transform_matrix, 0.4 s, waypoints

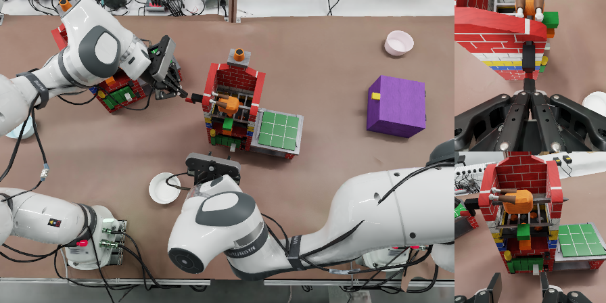R 165 54 322, 75 -15 -65, -20 -98 0, 48. L 373 173 322, -12 -56 -82, -98 21 0, 0. Camera -68 31 1063, 32 0 -95, 1 -100 0
right matrix: 0.631 -0.202 0.749 0.165 -0.134 -0.979 -0.152 0.054 0.764 -0.004 -0.645 0.322; gripper: 0.048
left matrix: -0.174 -0.978 -0.118 0.373 -0.803 0.210 -0.558 0.173 0.570 -0.003 -0.821 0.322; gripper: 0.000

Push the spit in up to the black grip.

right matrix: 0.628 -0.202 0.751 0.166 -0.134 -0.979 -0.151 0.056 0.766 -0.006 -0.642 0.321
left matrix: -0.184 -0.975 -0.129 0.373 -0.802 0.224 -0.554 0.166 0.569 0.002 -0.822 0.321; gripper: 0.001
